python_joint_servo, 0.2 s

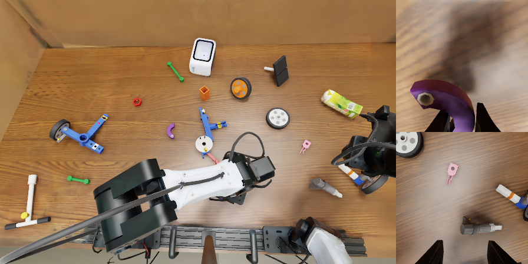R joints -28 62 66 -76 -6 -11, 199 -340 229, 32 -8 -94, -26 -97 -1, 37. L joints -65 112 69 -51 -1 -44, 131 -44 30, -2 6 -100, -38 -92 -5, 19. Camera 42 6 748, 38 5 -92, 2 -100 -5
right.servo_j([-0.485, 1.091, 1.143, -1.331, -0.097, -0.195])
right.gripper.move(0.037)
left.servo_j([-1.143, 1.960, 1.202, -0.892, -0.010, -0.776])
left.gripper.move(0.019)

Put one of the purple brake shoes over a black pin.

right.gripper.move(0.039)
left.servo_j([-1.022, 1.910, 1.256, -0.926, 0.007, -0.738])
left.gripper.move(0.000)
